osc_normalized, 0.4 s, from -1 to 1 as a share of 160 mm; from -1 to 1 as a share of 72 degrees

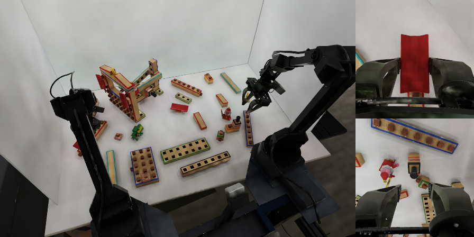R 250 -328 160, 5 26 -96, -98 21 1, 43. L 430 385 70, -33 34 -88, 70 72 2, 43. Camera -220 190 828, 60 -24 -76, -38 -92 -1

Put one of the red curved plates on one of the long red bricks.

[0.000, 0.000, 0.000, 0.000, 0.000, 0.000, -0.28, 0.036, 0.005, -0.002, -0.001, 0.001, 0.000, 1.00]
